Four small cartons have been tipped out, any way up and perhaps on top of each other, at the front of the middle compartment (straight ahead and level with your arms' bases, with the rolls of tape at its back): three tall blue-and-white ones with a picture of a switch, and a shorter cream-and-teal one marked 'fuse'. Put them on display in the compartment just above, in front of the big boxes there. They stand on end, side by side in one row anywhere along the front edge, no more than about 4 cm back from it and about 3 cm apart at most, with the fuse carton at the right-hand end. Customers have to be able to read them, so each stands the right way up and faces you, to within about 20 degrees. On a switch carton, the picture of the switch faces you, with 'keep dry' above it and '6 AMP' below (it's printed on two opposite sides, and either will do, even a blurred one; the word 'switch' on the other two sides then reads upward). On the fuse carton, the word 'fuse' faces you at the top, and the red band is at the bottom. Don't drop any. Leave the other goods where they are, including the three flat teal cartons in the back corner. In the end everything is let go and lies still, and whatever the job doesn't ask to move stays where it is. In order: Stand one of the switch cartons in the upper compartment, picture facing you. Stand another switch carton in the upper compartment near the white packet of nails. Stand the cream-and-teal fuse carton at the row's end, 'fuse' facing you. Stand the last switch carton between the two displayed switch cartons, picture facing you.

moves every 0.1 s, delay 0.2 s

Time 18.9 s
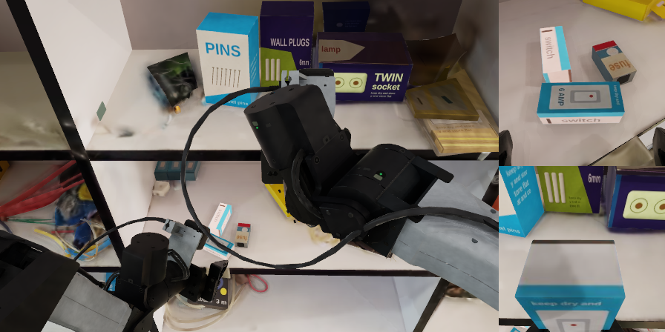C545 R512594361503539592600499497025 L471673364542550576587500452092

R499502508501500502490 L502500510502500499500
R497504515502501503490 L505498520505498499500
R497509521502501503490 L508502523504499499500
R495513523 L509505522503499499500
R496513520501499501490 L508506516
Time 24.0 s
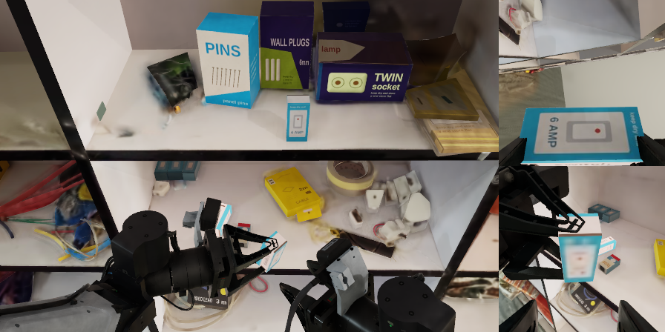C545 R510639330436528571575502566053 L503635339595513527516402491061

R495479503505499504500 L501493496502502497490
R495482502504499504500 L501494496503502498490
R496483502504499503500 L501494496503501498490
R496484502503499503500 L500495497503501498490
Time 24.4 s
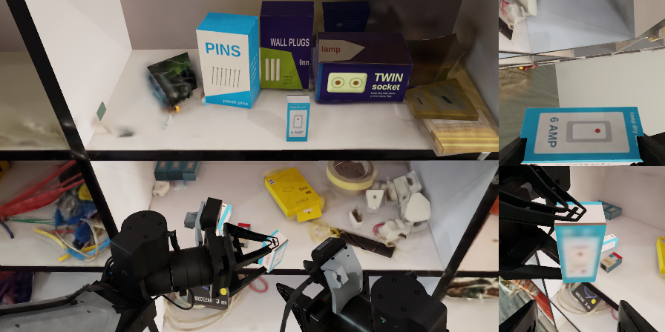C545 R509638331436527571575502566053 L503634339596512526514401492061

R497486502503499503500 L500497497
R498491500502499502500 L499498499
R499496499
hold
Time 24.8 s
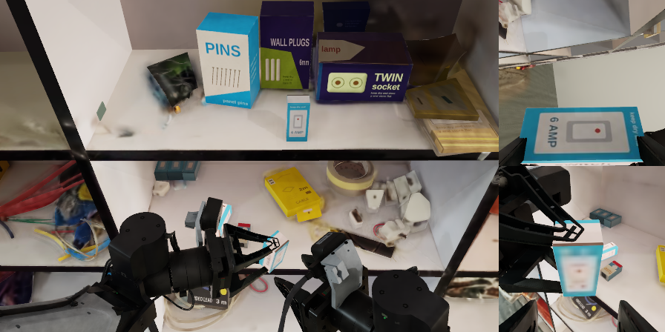C545 R508634331435524572574502567053 L503634338596510525513401490061

hold
hold
hold
hold
hold
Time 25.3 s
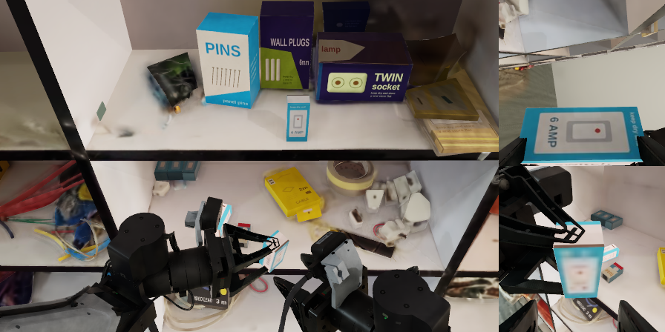C545 R508634331434524572574502567053 L503633338596509525512401490061

hold
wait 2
R494497507502498501500
R487493513505497502500
R483497518504498501500
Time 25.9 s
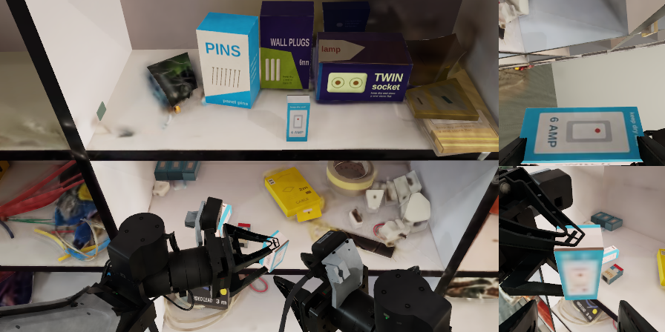C545 R508633331434523572574502567053 L503633338596509525512401490061

R483502519
R486503516501500501500
R488504513500500500500
R492503509
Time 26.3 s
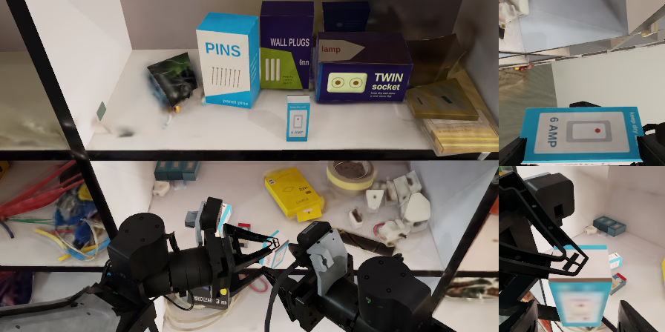C545 R503634337433522571573501569053 L503633338596509525512401490061

R495504507
R497506504
R498505503
R499504502
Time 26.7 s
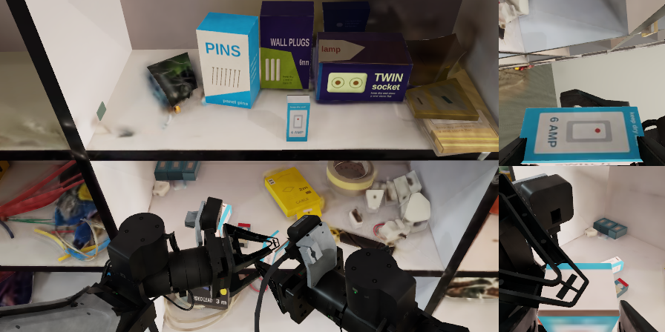C545 R501635339433522571573501569053 L503633338596509525512401490061

R500504502
R499504501
R500505501
R500505501
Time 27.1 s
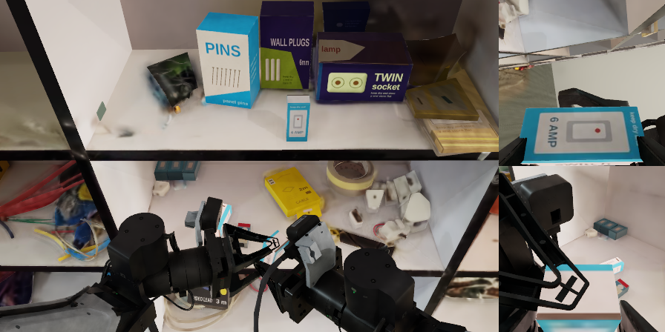C545 R501635339433522571572501569053 L503633338596509525512401490061

R500504501
R500503500
R501502500
hold
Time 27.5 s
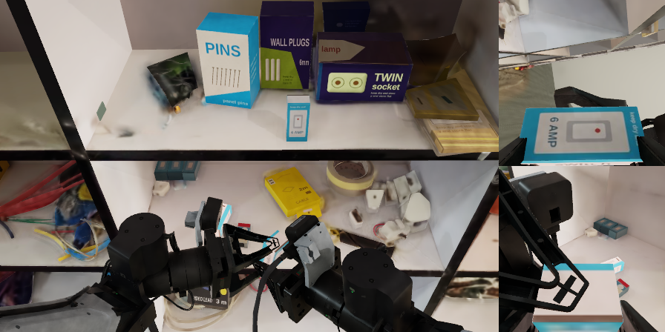C545 R500635340433522571573501569053 L503633338596509525512401490061

hold
hold
R500502499
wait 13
R500500500499500500460
R500500500499500500460
R500500500500500500466
R500500500500500499479
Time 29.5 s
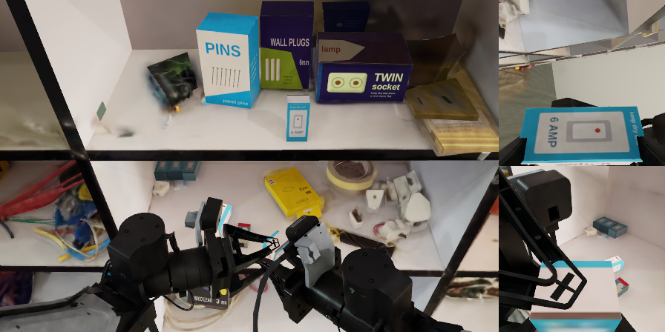C545 R501636340433522571573501568023 L503633338596509525512401490061

R500500500500500499479
R500500500500500500479
L500499500500500500524
L500499500500500500524
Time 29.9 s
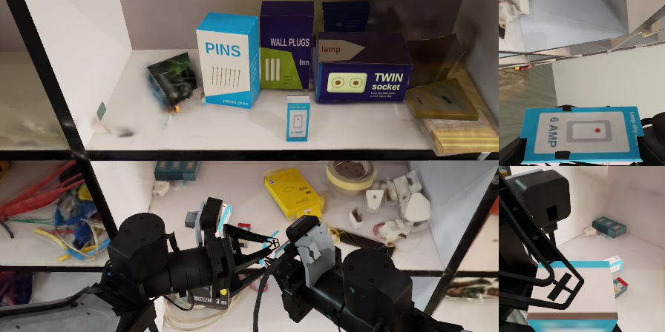C545 R501636340433522571573501568023 L503633338596509525512401490061

L500500500499500500521
hold
hold
hold
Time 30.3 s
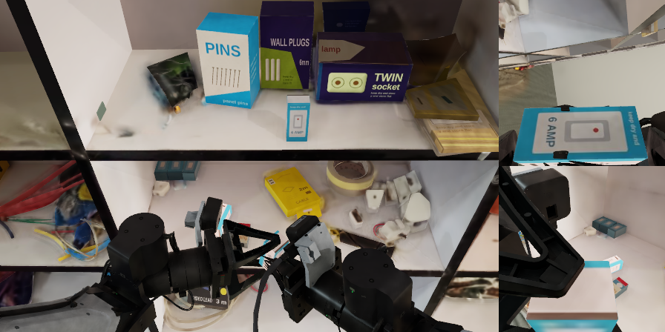C545 R501636340433522571573501568023 L503633338596509525512401490084

L497502498499501501500
L494505497
R501502501499501499490 L489505494499502502500
R502504501498501498490 L483507494499501503500
R504505505495505496490 L473512498501497506500
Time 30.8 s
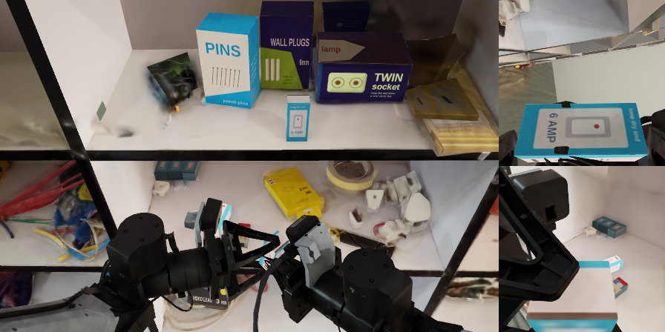C545 R501636340433522571573501568023 L502634337596510524513401490084

R505503510493509495490 L466518502504492510500
R504489518492516493490 L469533514509485519500
R503475526491522493490 L476544525513481527500
R500462525491526493490 L483553532514479534492
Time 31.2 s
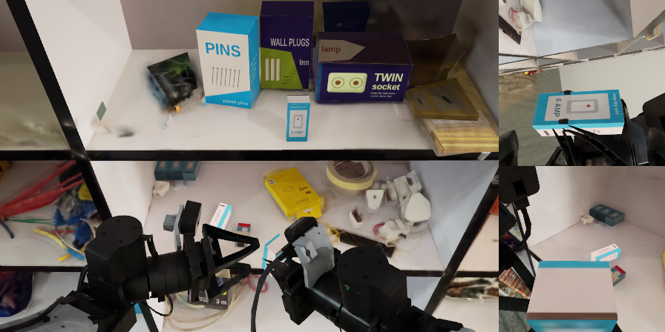C545 R502638341438530573576501565023 L493635338594515532520403486084

R502460523490528492490 L485558535515479539492
R503462517490529491490 L487554536515481542489
R503463513491529491490 L486545539516482544493
R503465509492529491490 L484533542517483544490
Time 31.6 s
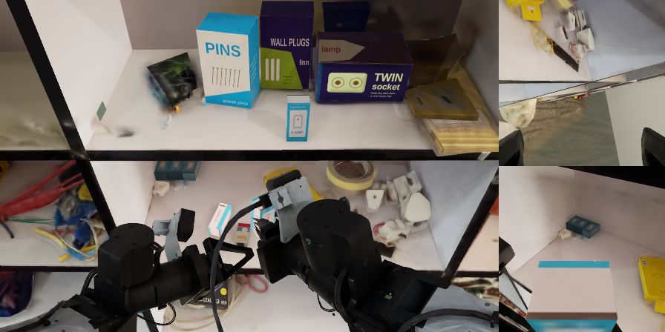C545 R497619349456536582588501547023 L490652345577539550553417481074

R503466507494529491490 L483529542517484544493
R504467509496529492490 L481528539516484544490
R505469510498529493490 L480527537515484544493
R504471513500528495490 L483524533514485543494
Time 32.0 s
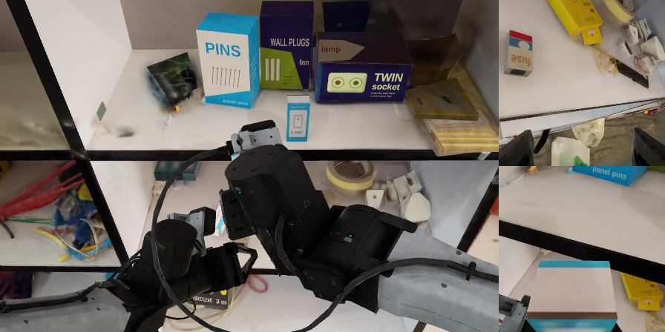C545 R492606352474541588596500529023 L489660354555554564580444479063

R502472513502527497490 L486521530514486541500
R501478514504521499490 L491520527511490534500
R500484514505515499490 L494521525508494527500
R504496512503510498490 L495517520504496517500
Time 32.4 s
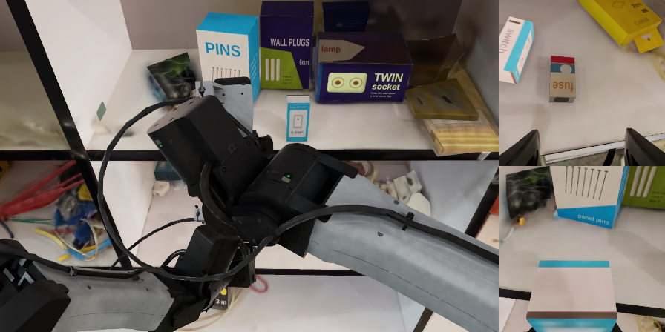C545 R486593359496539592600501504023 L489669363523560576597485483055

R503500512502506499490 L498512515502498508500
R505502508501505499490 L498505510502498503500
R505500505502504499490 L499501508502498502500
R504499504502504499490 L498501508502498501500
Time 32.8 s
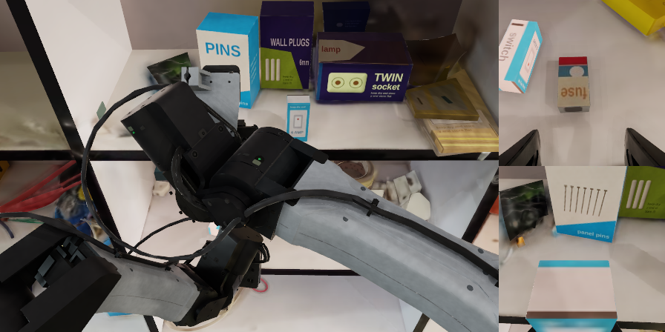C545 R485592361500538592600501500023 L488673366515562577599498483055

R504499503502503499490 L498501507502498501500
R504499503502503499490 L498502507502497501500
R504499504502503499490 L497502507501497501500
R504499503502503499490 L497502506
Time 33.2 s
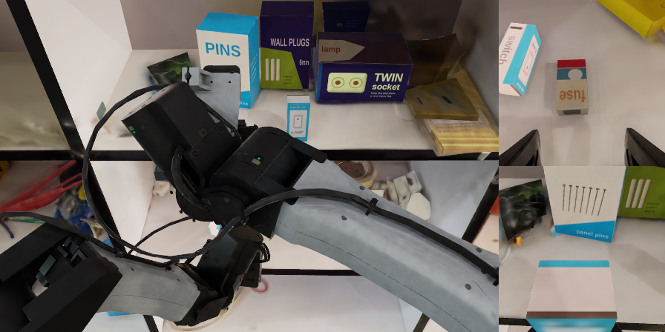C545 R486592361500538592600501500023 L489673367515561578598498483055

R503500503 L498500504
R501501502 L499500502
R500502501
R499503501
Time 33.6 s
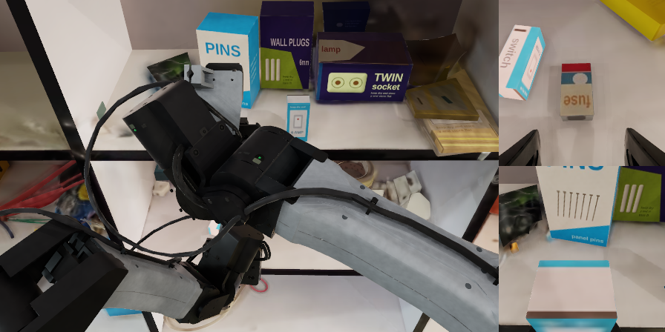C545 R487591362502536593600501497023 L488673368513561579599499485055

R499503500
R499502500
hold
hold
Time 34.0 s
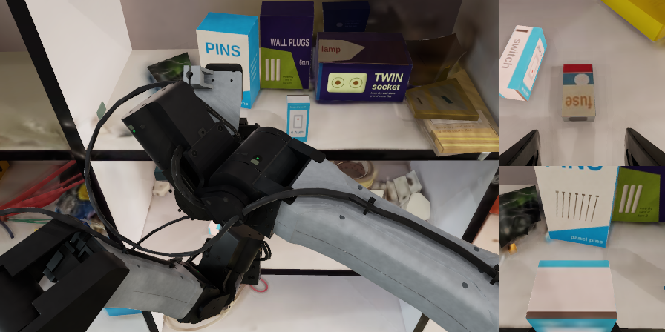C545 R487592362503536593600501497023 L488674368512561579599500485055

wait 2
R501498502502500500490 L501502507501501500500
R502495505504501501490 L502505515502501499500
R502500511504500501490 L502509519
R502500515503500502490 L503512520
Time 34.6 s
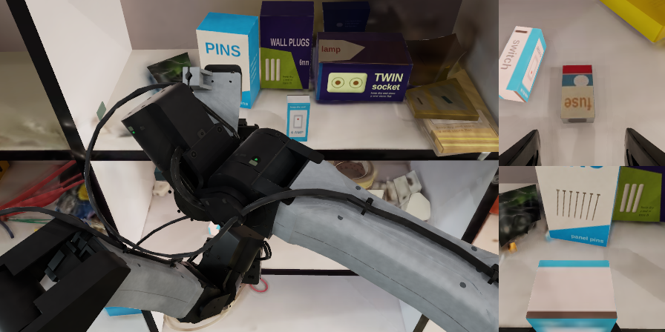C545 R486593363503536593600500497023 L488674369512560579599499485055

R502502518502500502490 L504510515500502500500
R500502518502499503490 L505509513
R497507516 L504505508
R495511513499497501490 L502505505
